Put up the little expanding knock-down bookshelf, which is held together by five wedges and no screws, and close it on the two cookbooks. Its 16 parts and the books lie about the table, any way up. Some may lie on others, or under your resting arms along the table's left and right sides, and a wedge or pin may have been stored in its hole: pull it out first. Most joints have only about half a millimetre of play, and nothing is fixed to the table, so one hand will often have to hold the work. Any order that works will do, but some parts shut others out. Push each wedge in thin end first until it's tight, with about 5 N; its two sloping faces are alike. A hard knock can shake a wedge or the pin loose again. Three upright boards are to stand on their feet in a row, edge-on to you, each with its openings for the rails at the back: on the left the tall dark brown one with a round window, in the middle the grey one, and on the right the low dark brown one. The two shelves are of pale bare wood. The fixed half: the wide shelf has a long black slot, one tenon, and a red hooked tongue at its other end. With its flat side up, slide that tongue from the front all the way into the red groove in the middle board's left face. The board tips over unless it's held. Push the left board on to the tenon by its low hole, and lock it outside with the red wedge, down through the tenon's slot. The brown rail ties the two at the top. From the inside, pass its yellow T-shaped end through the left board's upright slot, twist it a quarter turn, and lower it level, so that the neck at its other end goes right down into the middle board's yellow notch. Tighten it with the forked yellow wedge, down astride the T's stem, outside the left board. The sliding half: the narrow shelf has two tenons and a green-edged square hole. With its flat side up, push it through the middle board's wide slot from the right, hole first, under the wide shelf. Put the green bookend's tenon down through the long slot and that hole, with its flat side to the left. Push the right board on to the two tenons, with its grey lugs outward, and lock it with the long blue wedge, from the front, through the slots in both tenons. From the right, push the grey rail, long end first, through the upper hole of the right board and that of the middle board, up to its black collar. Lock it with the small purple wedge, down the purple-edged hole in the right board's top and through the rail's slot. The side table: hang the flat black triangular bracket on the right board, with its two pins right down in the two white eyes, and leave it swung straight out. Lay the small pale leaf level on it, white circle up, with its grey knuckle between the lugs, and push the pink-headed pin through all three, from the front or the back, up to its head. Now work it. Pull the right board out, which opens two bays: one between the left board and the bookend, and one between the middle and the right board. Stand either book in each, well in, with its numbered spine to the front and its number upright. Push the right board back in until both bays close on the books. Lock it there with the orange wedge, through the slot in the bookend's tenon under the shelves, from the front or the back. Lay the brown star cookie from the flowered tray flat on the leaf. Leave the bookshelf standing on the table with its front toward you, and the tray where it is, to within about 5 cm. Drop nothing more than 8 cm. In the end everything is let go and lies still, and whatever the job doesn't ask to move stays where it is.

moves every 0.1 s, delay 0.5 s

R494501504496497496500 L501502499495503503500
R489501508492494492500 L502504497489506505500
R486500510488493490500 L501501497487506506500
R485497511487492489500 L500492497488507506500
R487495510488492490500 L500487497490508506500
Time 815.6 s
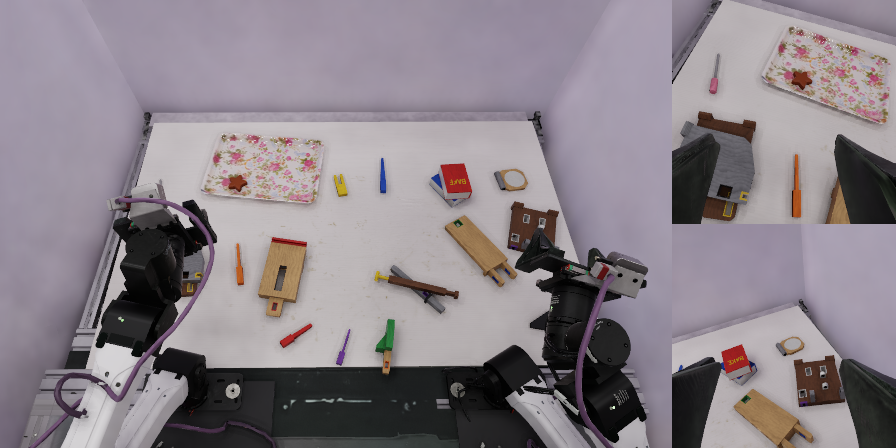C559 R596657339532483593594517471086 L428675361481517597596483522086

R488496509489492491500 L499486496490508505500
R486497510488491493500 L500487496490508505500
R483497510488489493500 L501487496490508505500
R484498511487490494500 L502488495490509504500
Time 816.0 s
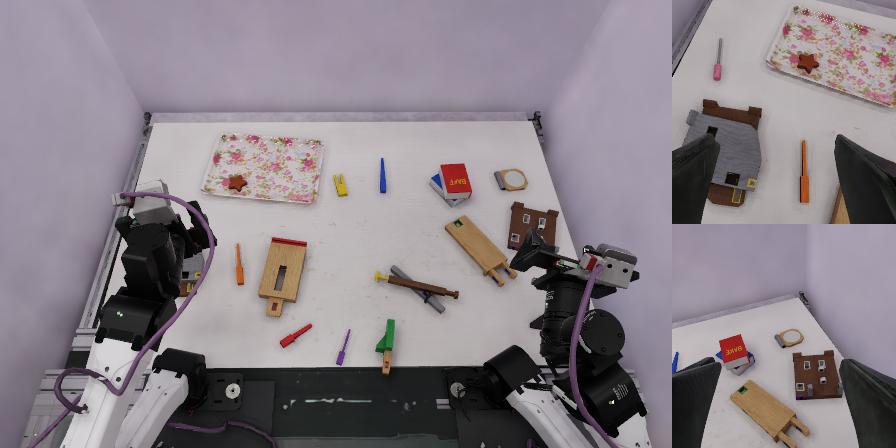C559 R593659342528490596596508473086 L428678361483528594597489521086

R488499510488491495500 L501488494490508503500
R490499509488492496500 L500487494490508503500
R490498509488492497500 L501487493490509502500
R488498509488491498500 L502487493491509502500
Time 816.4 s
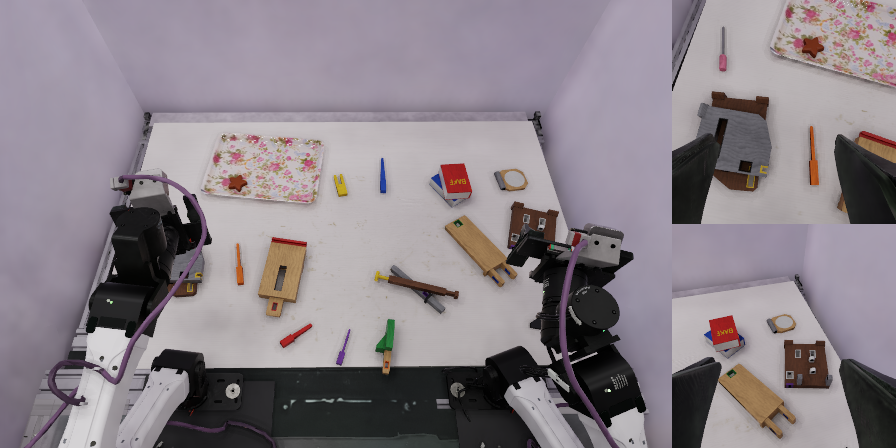C559 R592659345525499597597499475086 L427676360486536592598494518086

R488498509488491498500 L502488492491509501500
R491500508488492499500 L503487492491509501500
R492500508489493500500 L503487492491509500500
R493500507489493501500 L501484495494507500500
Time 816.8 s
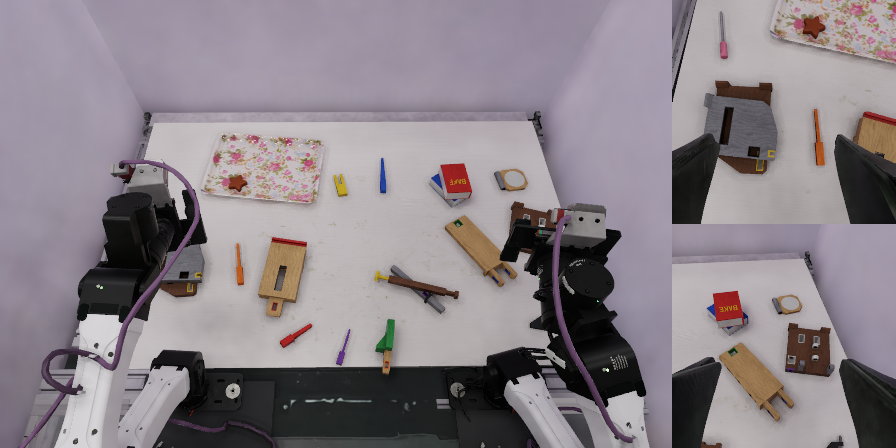C559 R589661348520514597598491482086 L427674359490547588599499512086

R493499508489493502500 L499482497496506499500
R493499507489493503500 L499484498498505500500
R493499508489493504500 L501486498500504500500
R493499507489492505500 L503490498501504500500
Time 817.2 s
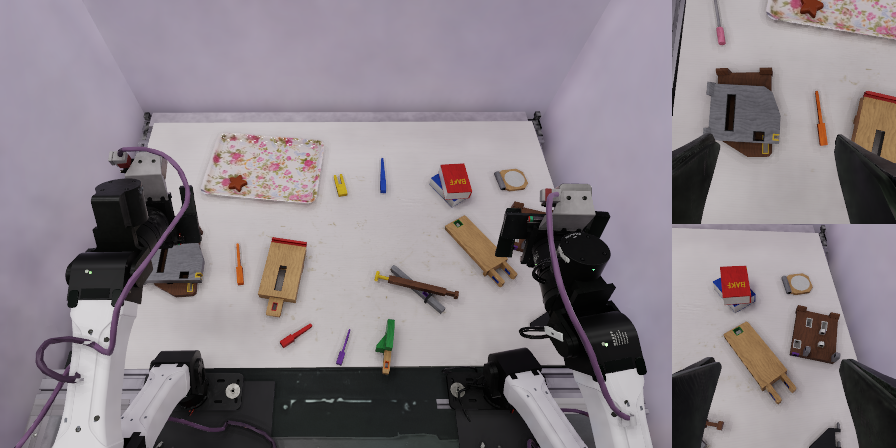C559 R587663351515527595599488488086 L426672357494555583600500508086

R493499507490493505500 L503490498502503500500
R494498506490493506500 L502489500503503500500
R493498506491493507500 L502488501503503500500
R495495504495494505500 L501489501503502500500
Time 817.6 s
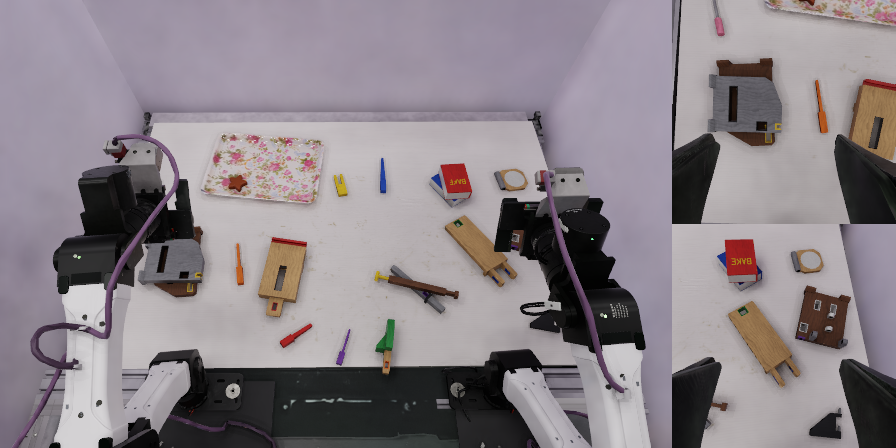C559 R586666354510542590599489494086 L425669357496560580600500505086

R497493504497496504500 L500492501
R498491504499496503500 L500498500
R501488506500498503500
R502488507500499503500
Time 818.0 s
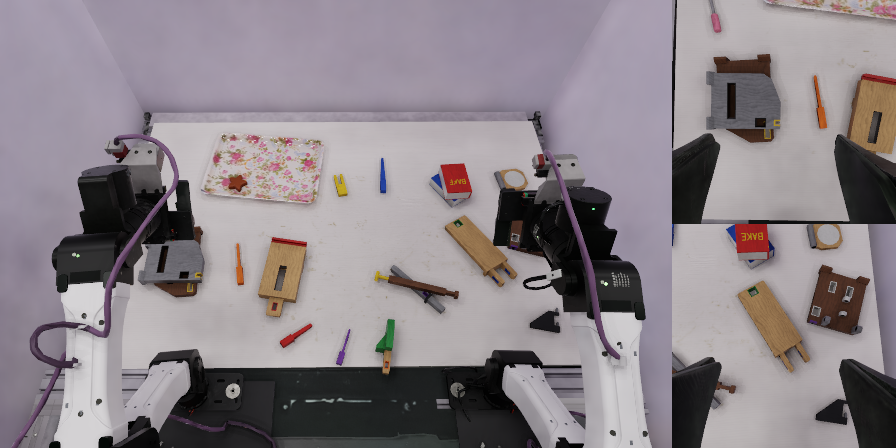C559 R586669356505554584600493498086 L426669356498561579600499504086

R500489505
R499488503502498501500
R498487501504498500500
R499486501505498500500
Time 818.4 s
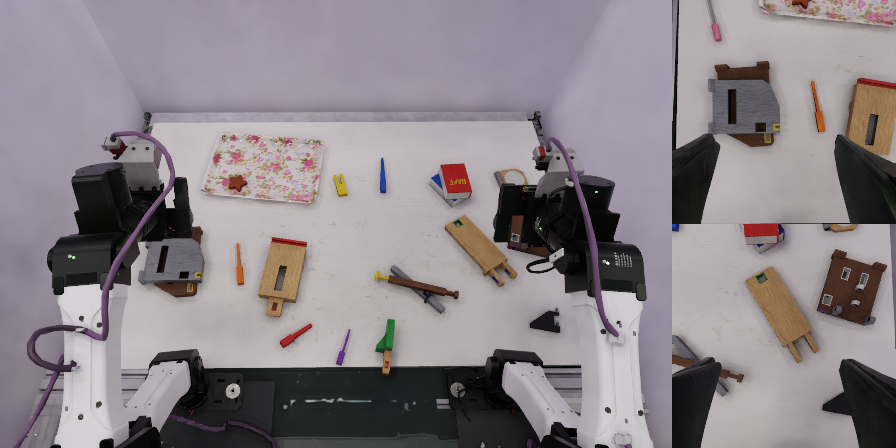C559 R586670358501560580600498500086 L426667356499559581600499502086

R499486501505498500500
R499486502505498500500
R499487502504498500500
R499491502503499499500
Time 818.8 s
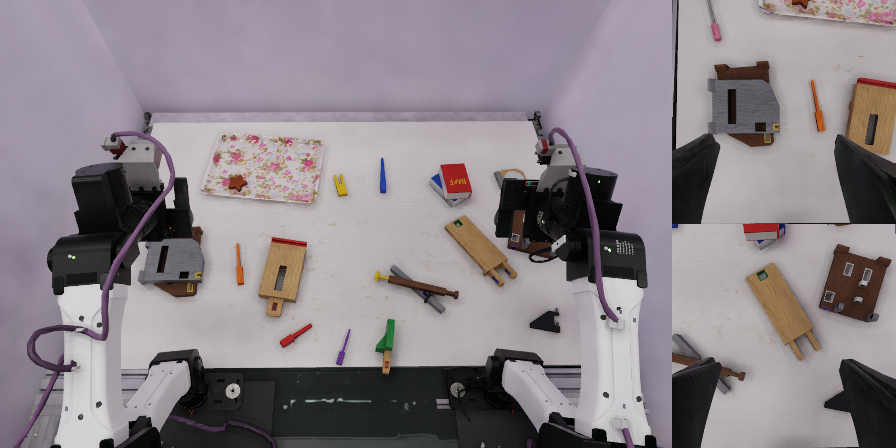C559 R586671359500563578600500500086 L426667356499559581600499502086

R500495501
hold
hold
hold
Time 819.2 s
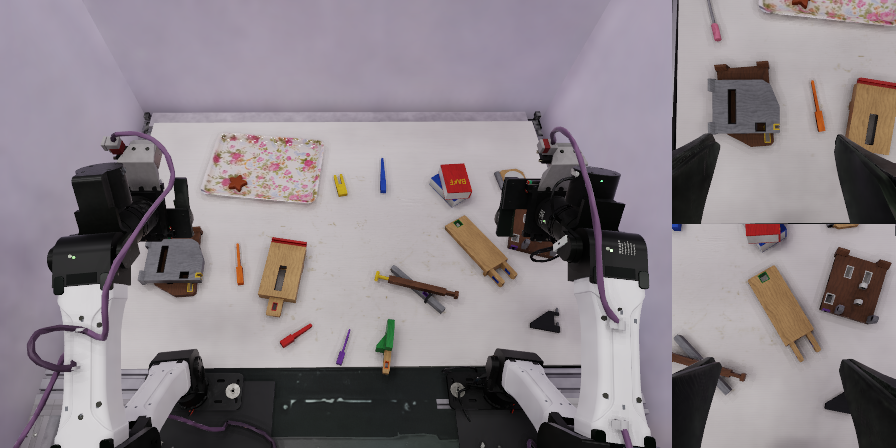C559 R586669359499562579600500500086 L426667356499559581600499502086

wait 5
L498488509500497501466
L496476518501495501466
L499473533502494502475
L503477542504493501500
L507485545505493501500
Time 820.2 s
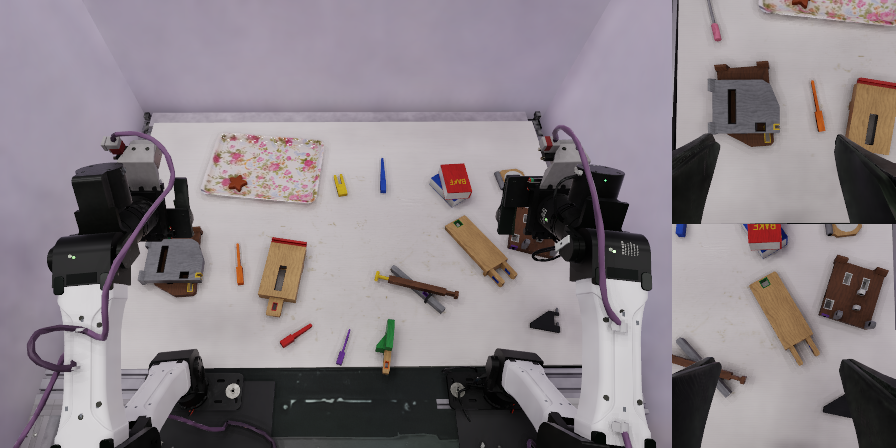C559 R586668359499560580600500501086 L426667356499559581600499502086

L504486537506493501500
L507485538509493501500
L510484540511494501500
L516488546510495500500
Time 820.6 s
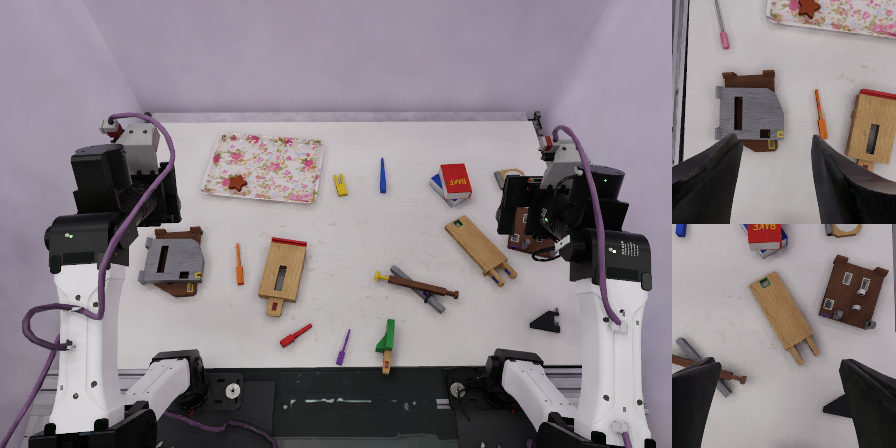C559 R586668359499560580600500501086 L425663362496560580600501505053

L511489538509495500500
L513491537509494499500
L516491536510494500500
L523494540510495500500
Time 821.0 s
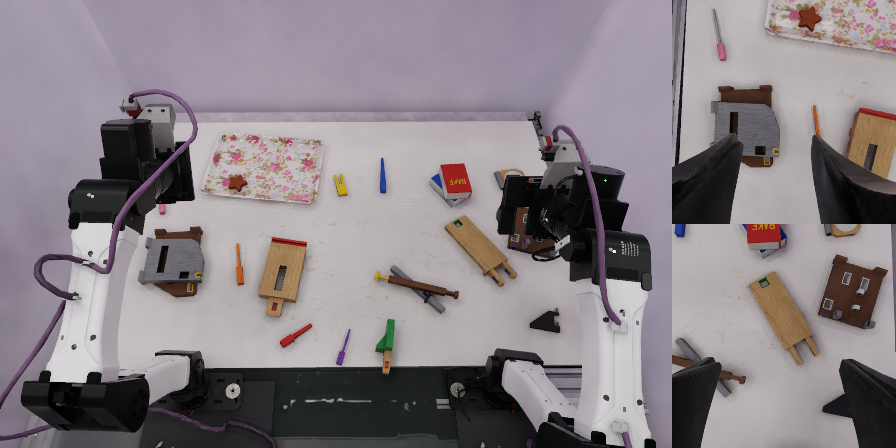C559 R586668359499560580600500501086 L428665373492562578600503508053

L527500543510495500500
L527502542510494499500
L528500540511493499500
L530502536511493498500
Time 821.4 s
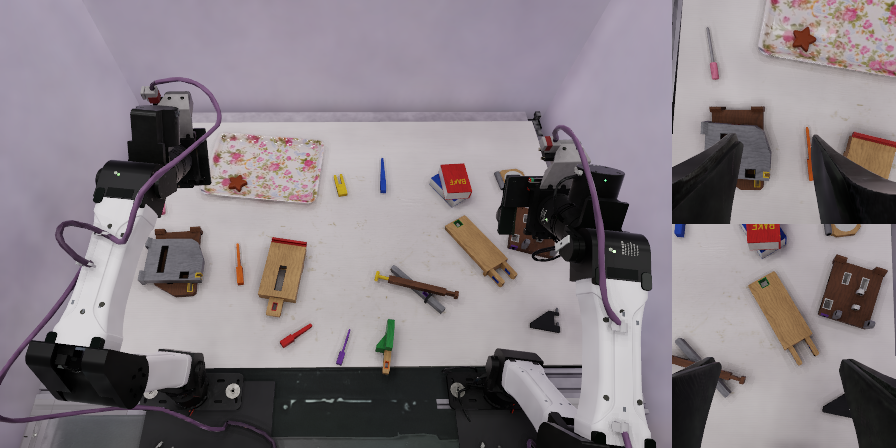C559 R586668359499560580600500501086 L432667383490561579599504510053

L531505534511493498500
L532506532511493498500
L533508529511493498500
L534513527510493499500
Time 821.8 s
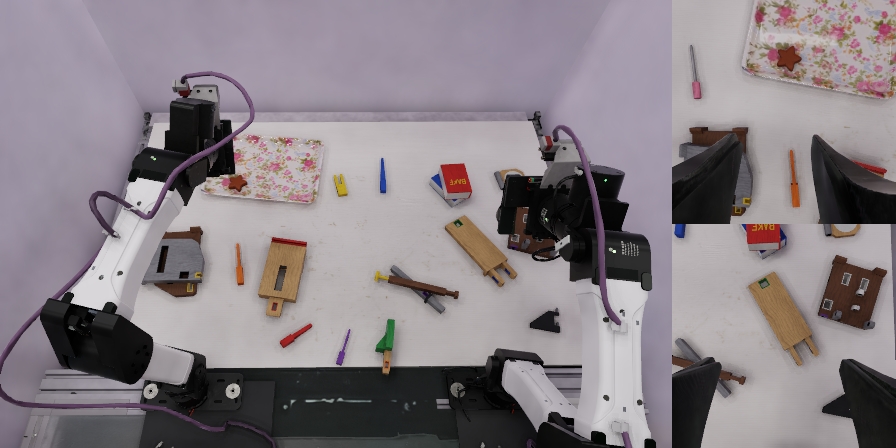C559 R586668359499560580600500501086 L441672393488559580599505511053

L535515525509494499500
L535517521509494498500
L535519518509494498500
L535519516510493498500
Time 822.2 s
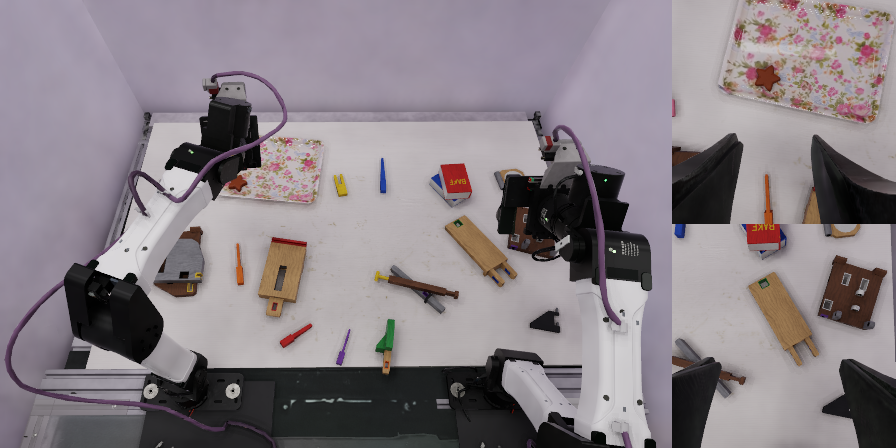C559 R586668359499560580600500501086 L451677402486555583599505513053

L536521513510493498500
L536523511509493498500
L536524509509494498500
L535523506510494497500
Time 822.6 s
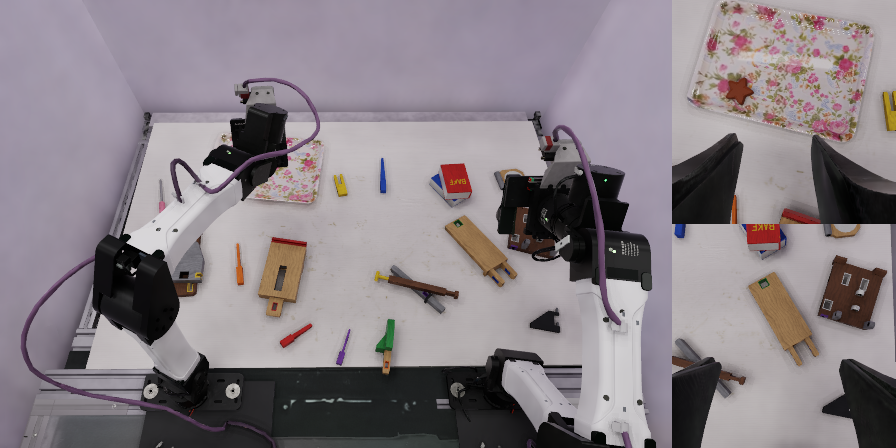C559 R586668359499560580600500501086 L462684408484551585599505515053

L535524504510494497500
L535524502510494497500
L535525501510494497500
L533526499510494497500
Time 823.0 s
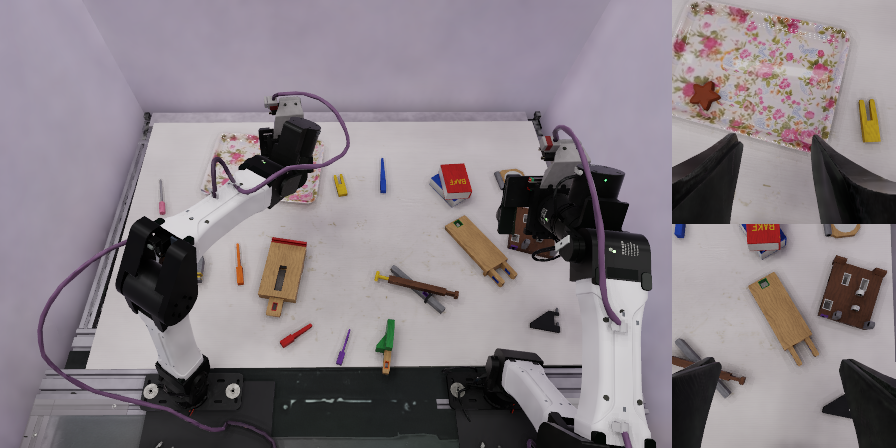C559 R586668359499560580600500501086 L474692411483546587598504517053

L532526497510494496500
L530528496509495497500
L528530495508496498500
L525531494507497498500
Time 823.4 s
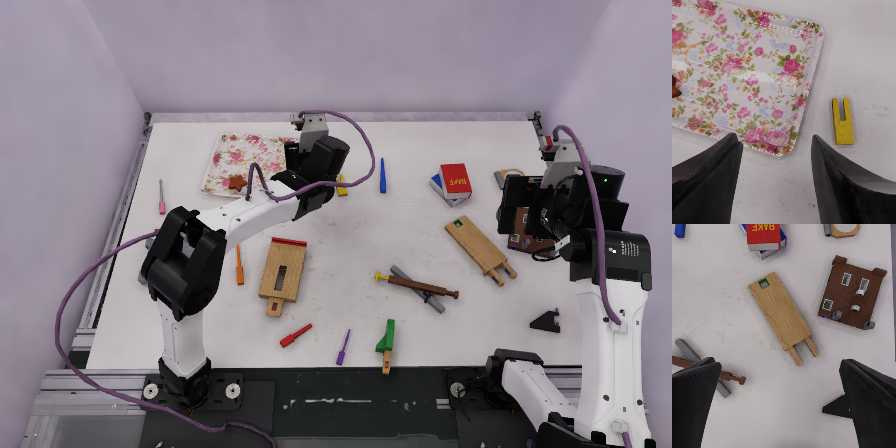C559 R586668359499560580600500501086 L488702412482541589598502519053

L519526494505497499500
L513523498505497499500
L508518502504497499500
L505516504504496499500
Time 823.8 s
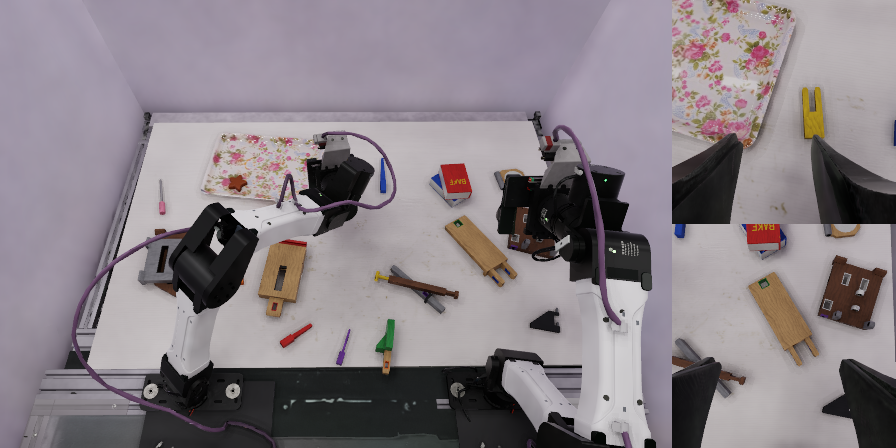C559 R586668359499560580600500501086 L497710411482537591598500520053

L504514503504497499500
L504510503504497499500
L504505504504497499500
L503504503504497499500
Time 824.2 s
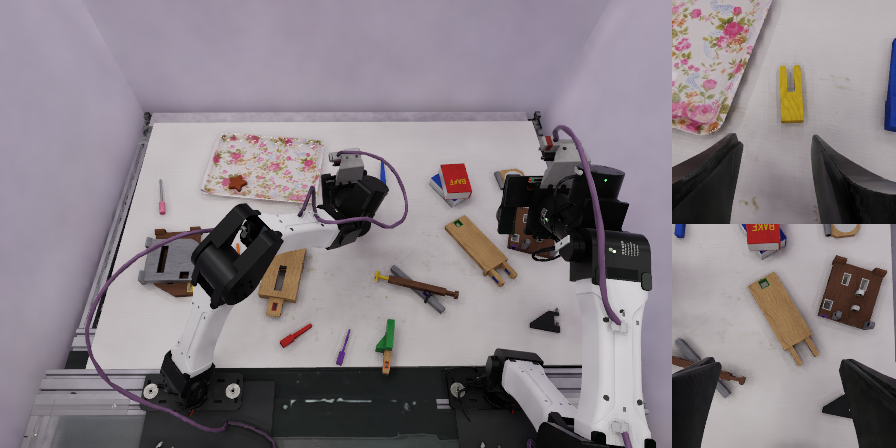C559 R586668359499560580600500501086 L504721410482534592598500519053

L503505503503498499500
L504504503503498499500
L504503503503498499500
L504501502503498500500
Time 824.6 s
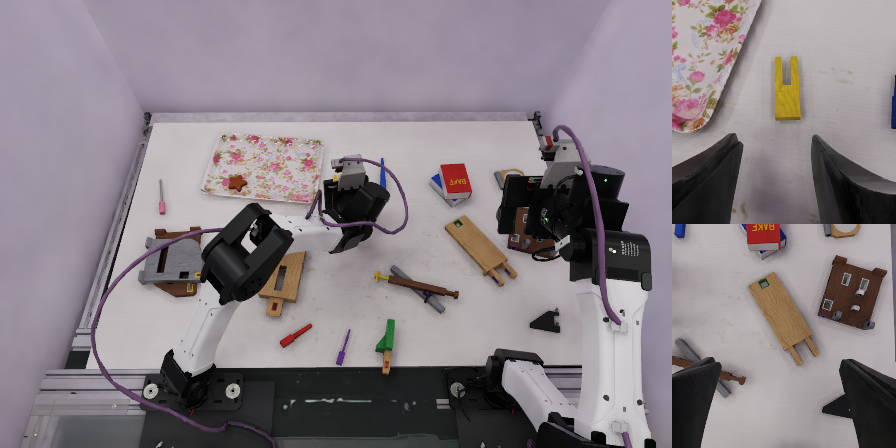C559 R586668359499560580600500501086 L504725411481534592598500520053

L503498502503498500500
L503495502503498499500
L503494502503498499500
L503494502503498499500
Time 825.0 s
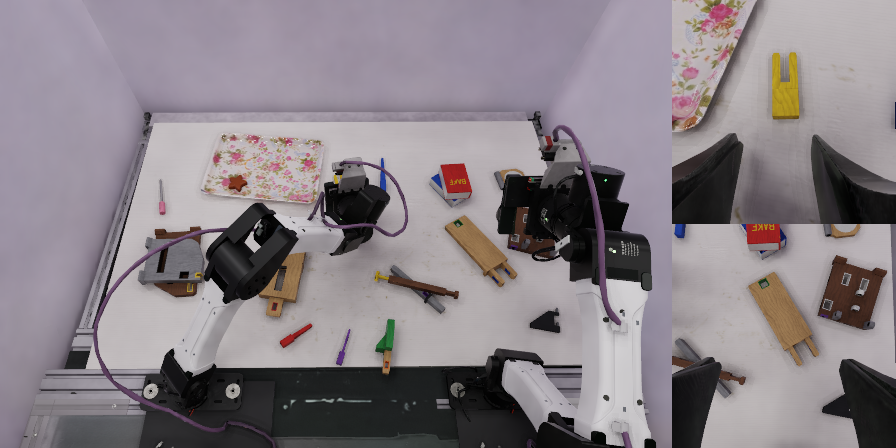C559 R586668359499560580600500501086 L505728411481534592598500520053

L503494502503498499500
L503494502503498499500
L503495501
L502497500
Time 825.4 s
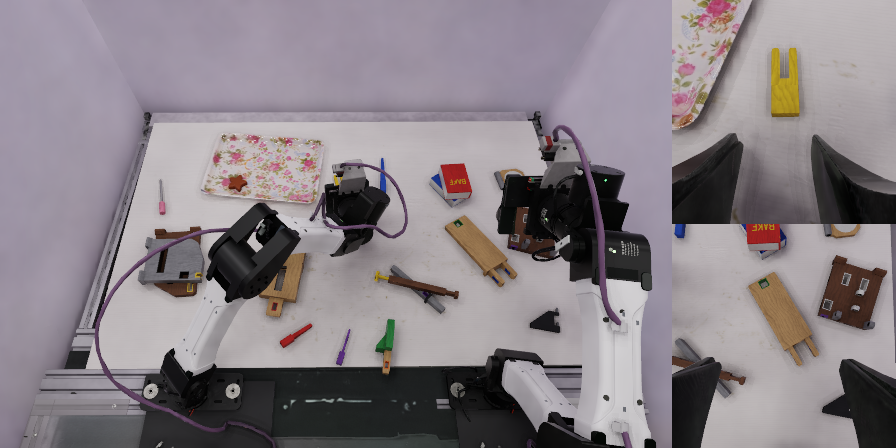C559 R586668359499560580600500501086 L505730411481534592598500520053

hold
hold
hold
hold
L501505509500501500488
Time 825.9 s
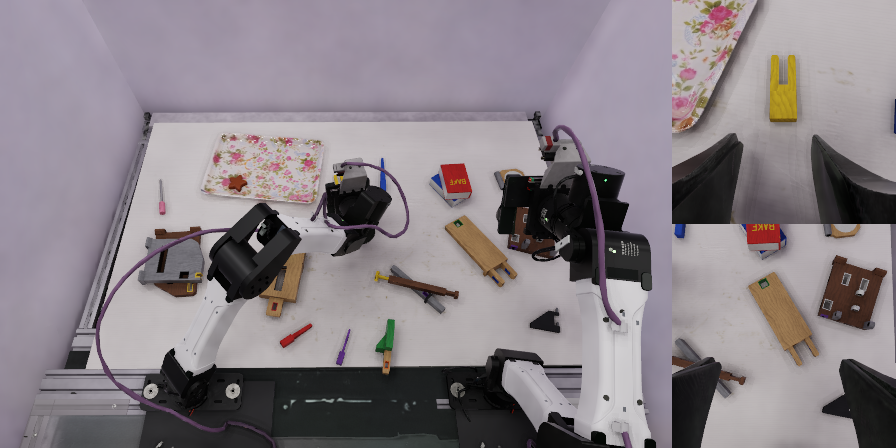C559 R586668359499560580600500501086 L505728412480532593598499522053

L501509515501501499488
L501511518501502499491
L498512517
L494509516499502501500
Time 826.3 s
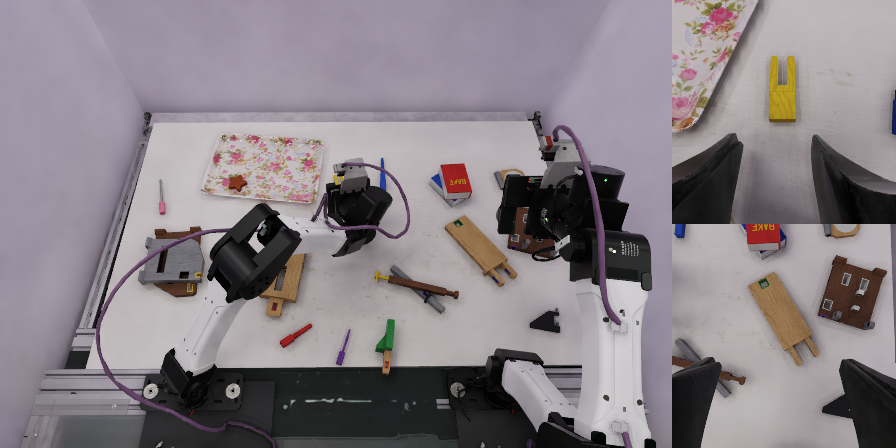C559 R586668359499560580600500501086 L505728412479531593598499522053

L495505516
L497504513
L498504511
L497506511498502502500
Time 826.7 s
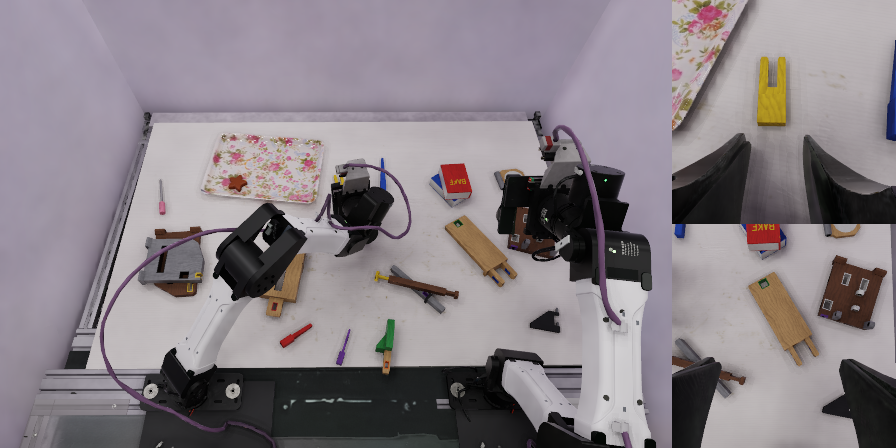C559 R586668359499560580600500501086 L507731414480530593598497522041

L497506511498502502500
L496506511498502502500
L495505508498502502500
L496504506498502502500
